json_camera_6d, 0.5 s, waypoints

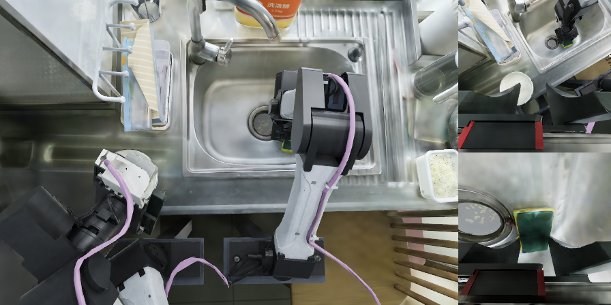R 193 -39 883, 38 10 92, 92 10 -39, 61. L -146 56 533, 36 -59 72, 87 50 -3, 59. Camera 698, 5 -13 -99
{"right": {"position": [0.193, -0.039, 0.883], "rotation": [0.131, -0.990, 0.056, 0.915, 0.099, -0.390], "gripper": 0.061}, "left": {"position": [-0.146, 0.056, 0.533], "rotation": [0.341, -0.637, -0.691, 0.868, 0.496, -0.028], "gripper": 0.059}}

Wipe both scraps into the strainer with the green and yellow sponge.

{"right": {"position": [0.139, -0.058, 0.876], "rotation": [0.217, -0.975, 0.046, 0.911, 0.185, -0.370], "gripper": 0.048}, "left": {"position": [-0.146, 0.056, 0.533], "rotation": [0.341, -0.641, -0.688, 0.869, 0.494, -0.030], "gripper": 0.060}}
